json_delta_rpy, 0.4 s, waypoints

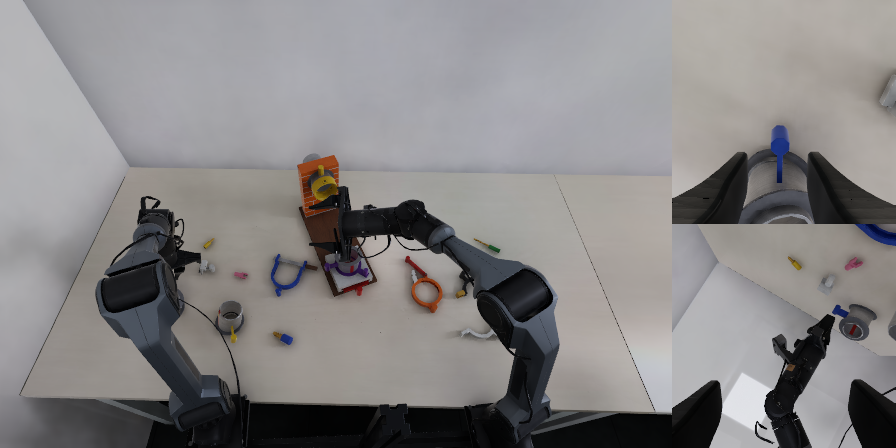R 364 101 223, 18 90 -40, -87 -4 -49, 75. L 309 480 72, -7 25 -97, 25 -93 -25, 33. Camera -117 41 929, 57 2 -82, 3 -100 0

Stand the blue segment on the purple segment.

{"right": {"grip": 0.77}, "left": {"position": {"x": -3.6, "y": 5.1, "z": -29.3}, "rotation": {"roll": 0.2, "pitch": 0.2, "yaw": 0.0}, "grip": 0.29}}
